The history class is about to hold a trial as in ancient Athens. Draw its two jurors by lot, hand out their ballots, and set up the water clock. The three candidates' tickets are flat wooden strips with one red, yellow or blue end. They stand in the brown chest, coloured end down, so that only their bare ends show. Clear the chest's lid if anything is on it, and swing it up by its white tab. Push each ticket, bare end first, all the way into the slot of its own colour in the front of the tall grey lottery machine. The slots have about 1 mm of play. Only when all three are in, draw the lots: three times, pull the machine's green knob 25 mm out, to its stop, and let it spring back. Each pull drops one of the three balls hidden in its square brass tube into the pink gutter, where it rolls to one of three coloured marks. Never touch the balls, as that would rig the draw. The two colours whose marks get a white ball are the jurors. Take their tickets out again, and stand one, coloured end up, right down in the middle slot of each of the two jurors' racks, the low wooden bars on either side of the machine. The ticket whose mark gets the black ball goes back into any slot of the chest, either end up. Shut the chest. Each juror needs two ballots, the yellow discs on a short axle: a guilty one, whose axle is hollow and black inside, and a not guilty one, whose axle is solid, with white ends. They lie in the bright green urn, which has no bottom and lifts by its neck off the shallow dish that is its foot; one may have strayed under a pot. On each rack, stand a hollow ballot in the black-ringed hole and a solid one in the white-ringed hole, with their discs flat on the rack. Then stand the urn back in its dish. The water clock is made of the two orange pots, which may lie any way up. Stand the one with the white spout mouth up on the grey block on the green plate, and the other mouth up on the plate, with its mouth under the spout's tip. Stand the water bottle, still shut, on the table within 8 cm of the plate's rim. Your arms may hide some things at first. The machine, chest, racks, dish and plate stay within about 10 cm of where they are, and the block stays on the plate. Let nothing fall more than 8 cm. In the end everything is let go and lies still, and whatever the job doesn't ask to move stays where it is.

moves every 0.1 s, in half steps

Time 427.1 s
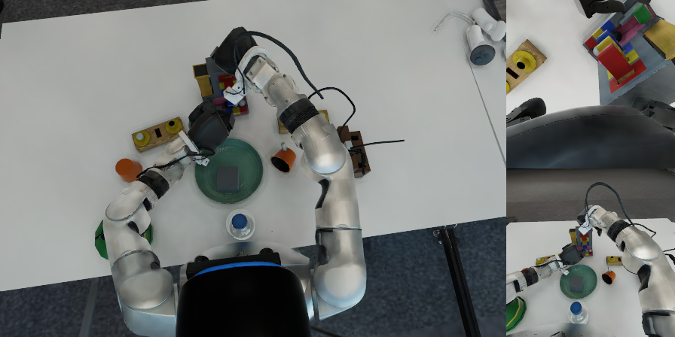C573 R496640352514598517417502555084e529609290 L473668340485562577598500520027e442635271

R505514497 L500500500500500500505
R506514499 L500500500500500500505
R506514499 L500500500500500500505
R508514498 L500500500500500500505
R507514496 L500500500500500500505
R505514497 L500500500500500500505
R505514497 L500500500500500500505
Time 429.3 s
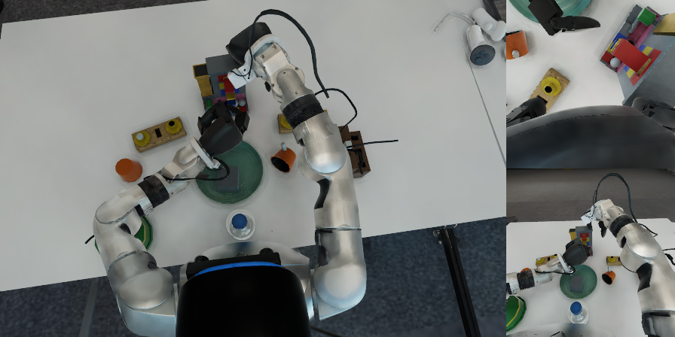C573 R501638349504600492433509573084e528608290 L483651335484540590598499517034e438633270

R495494503 L511492518503498503506e515484521
R492490502 L512496516502498500506
R492490502 L510500516500496500506
R492490502 L508496517502498500506
R495488503 L508492517502498500505
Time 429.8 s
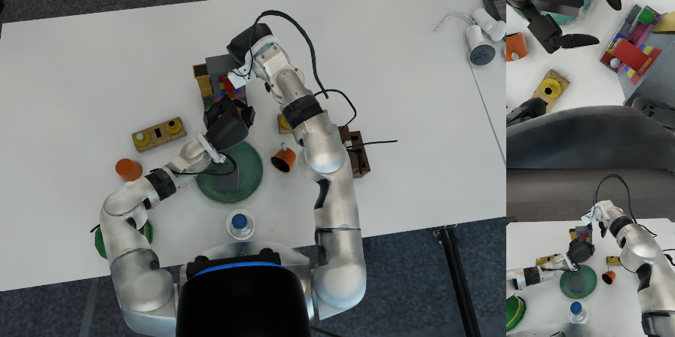C573 R501638349503600491434509574084e528608290 L486651338484539591598500518035e442632273

R495490503 L510494514502498500505
R494490501 L512492514502500500505
R496494501 L509492512502500500505
R498496500 L502492510502498500505
L500494506500498500505
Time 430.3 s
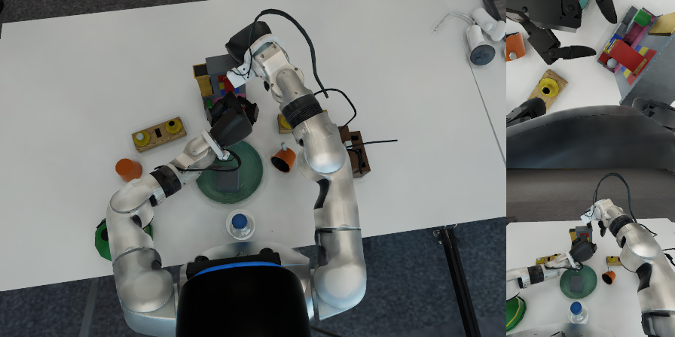C573 R500637349502600493433507574084e528608290 L488651340484538591598500518035e444632274

L499494504500498500505
L499494504500500500505
L499494504500500500505
L500496502500500500505
L499498502500498500505
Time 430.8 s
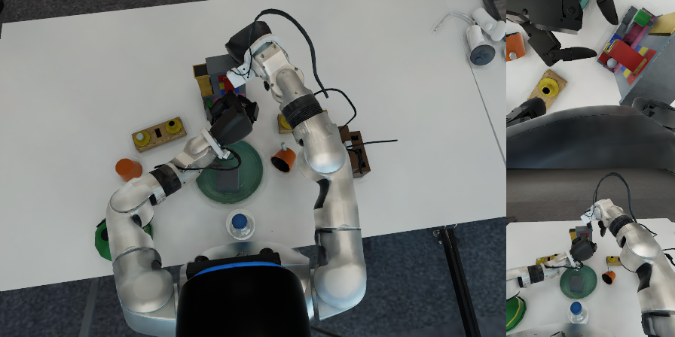C573 R500637349502600493433507574084e528608290 L488650340484538591598500518035e444632274

L498498500500498500505
L500498500502500500505
L502498500502500500505
L502498500502500500505
L500500500500500500505
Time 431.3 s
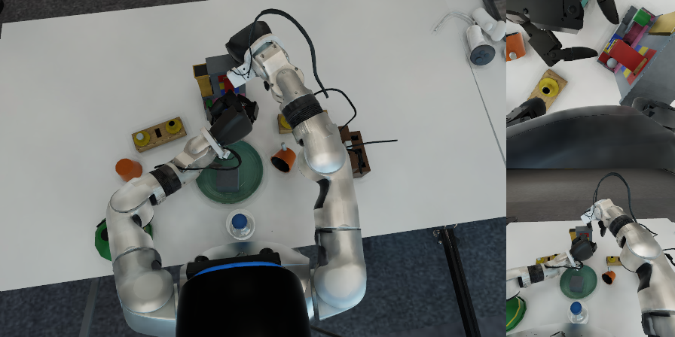C573 R500637349502600493433507574084e528608290 L488650340483538591598500518035e444632274

R500502500 L500500500500500500505
L500500500500500500505
L500500500500500500505
L500500500500500500505
L500500500500500500505
R500506500 L500500500500500500505
R500510500 L500500500500500500505
R502512500 L500500500500500500505
R502514500 L500500500500500500505
R502514500e494496500 L500500500500500500505
R502514500e492496500 L500500500500500500505
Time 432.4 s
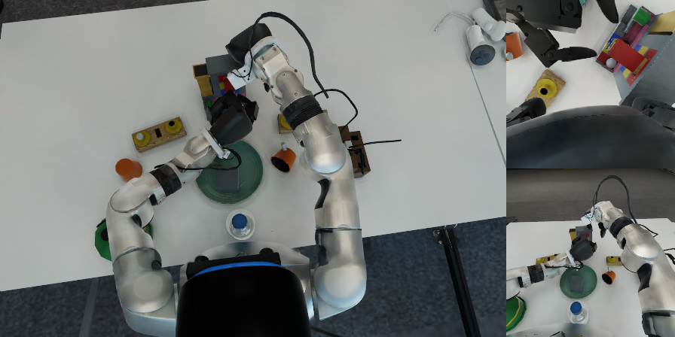C573 R500639350502600493433506574084e529608290 L488650340483538591598500518035e444632274

R500514498 L500500500500500500505
R500514498 L500500500500500500505
R501514498 L500500500500500500505
R501516498 L500502500500500500505
R501516498e489502499 L500500500500500500505
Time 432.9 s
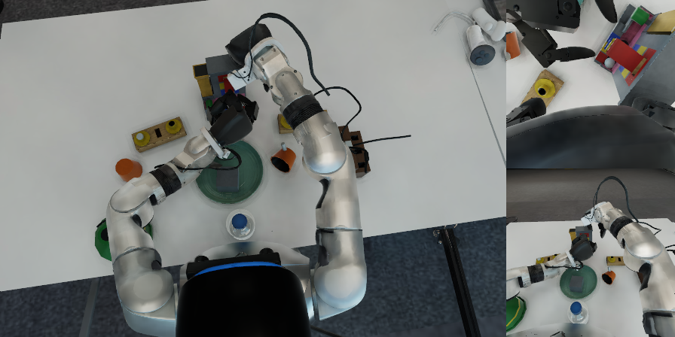C573 R500639350501600495433505574084e529607290 L488650340483538591598500519035e445632274

R501518496 L498504515504500501505
R500520494493498498500 L497506528511502501505
R500520494495498497500 L491504537509500502505
R501522496495500497500 L485502539505498503505
R500522494495498497500 L486502526500498500505
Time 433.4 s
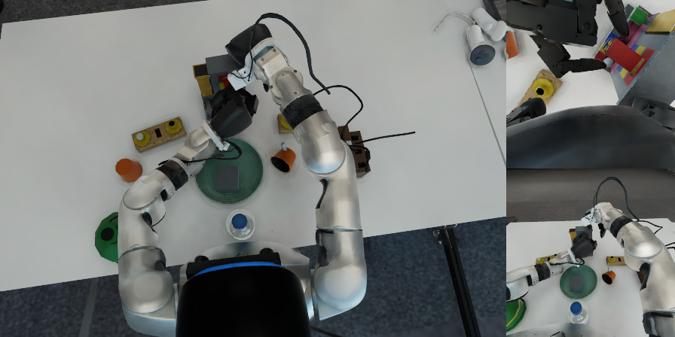C573 R500639350501600495433504574084e529607290 L487650346484533593598500517035e450633276

R503522495493500498500 L491502513500498500505
R500522492493498496500 L495502503500498500505
R502522493493500496500 L500502502498500500505
R500524492493500496500 L500502500498500500463
R502524491493500496500 L500502500498500500463
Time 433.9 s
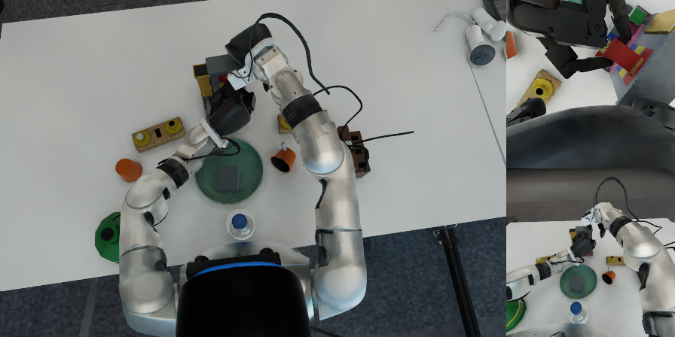C573 R500639350500600496433504574084e528607290 L487650347483533593598500518027e451633276

R502524491493498496500 L502500500500500500475
R502524491493498496500 L500502500500500500483
R504524493493500496500 L500500500500500500483
R502524493493500496500 L500500500500500500483
R502524493493500496500 L501500489494500500490
R502524491493500496500 L503500481489500499490
R502524491493498496500 L508500467491502498490
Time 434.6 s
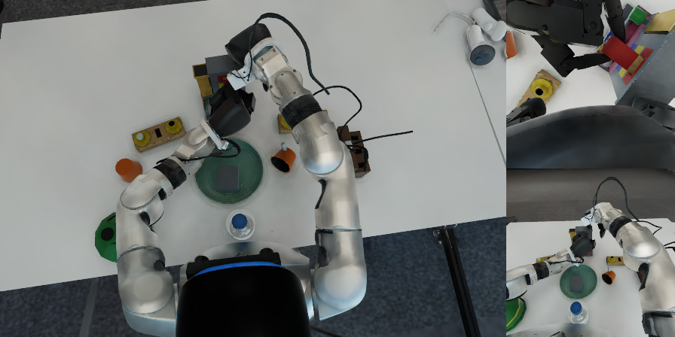C573 R500639350500600496433504574084e528607290 L487650346483536592598500519021e449632276

R502524491493500496500 L510504465
R504524493493500496500 L510504467
R502524491493498496500 L509502477
R504522493493500496500 L508502482
R504524493493500496500 L506502482
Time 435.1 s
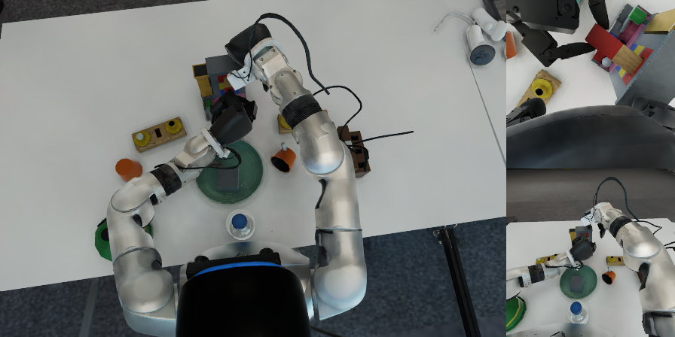C573 R500639350500600496433503574084e528607290 L488650341483538591598500519021e445632274

R504524493493500496500 L505502480
R502524491493498496500 L505502480e492492500
R502524491493498496500 L505500480e492490500
R502524491493498496500 L504502483
R504524493493500496500 L501500489
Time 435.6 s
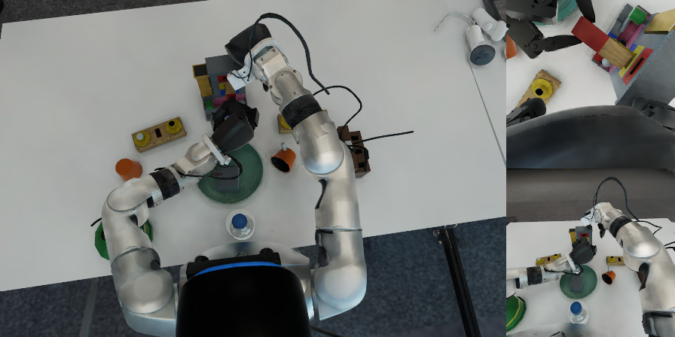C573 R500639350500600496433503574084e528607290 L489651337484538591598500518021e443631274

R504524493493500496500 L501496498
R504524493493500496500 L500496500
R502524491493498496500
R502524491493498496500
R502524491493500496500
R504524493493500496500
R504524493493500496500
R504522493493500496500
R502524491493498496500
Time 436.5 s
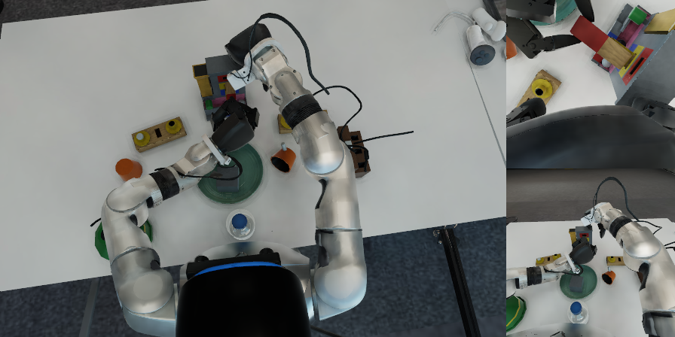C573 R500639350500600496433503574084e528607290 L489650337484538591598500518021e442631273

R502524491493498496500
R502524491493498496500
R504524493493500496500
R504524493493500496500 L481492474493486479490
R504524493493500496500 L462484448486474460490
R502524491493498496500 L450478438484466442490
R502524491493498496500 L453476444484464436490
R502524491493500496500 L448480457484460436490
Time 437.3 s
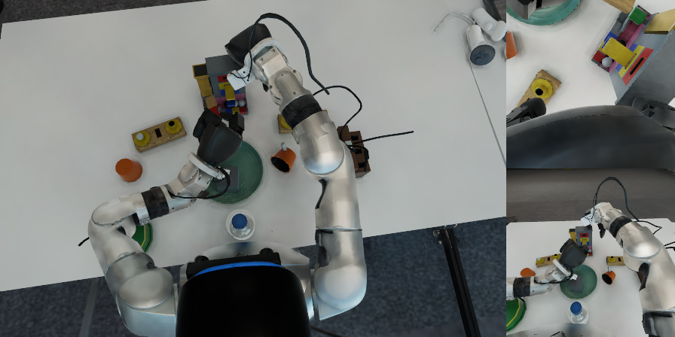C573 R500639350500600496433503574084e528607290 L479648327478554581586472542021e436634267

R504524493493500496500 L444486466484460436490
R504522493493500496500 L440492474484460436490
R504522493493500496500 L437498479482460434490
R502524491493498496500 L436500483482460434490
R502524491493498496500 L436502485482460436490
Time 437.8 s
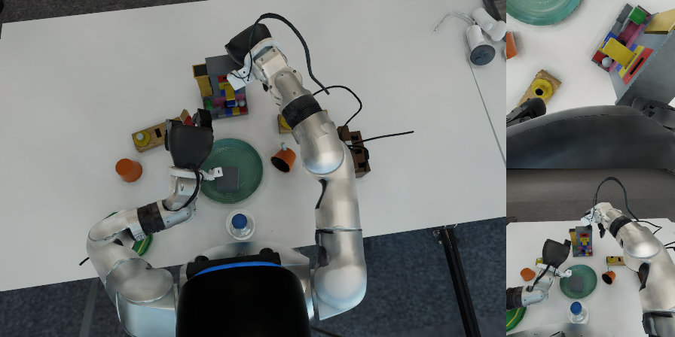C573 R500639350500600496433503574084e528607290 L466647322484571568552448567021e433638261

R502524491493498496500 L433506488480460437490
R504524493493500496500 L434510492480460437490
R504524493493500496500 L434514498480460437490
R504524493493500496500 L433516502480460435490
R502524491493498496500 L432524515480460435490
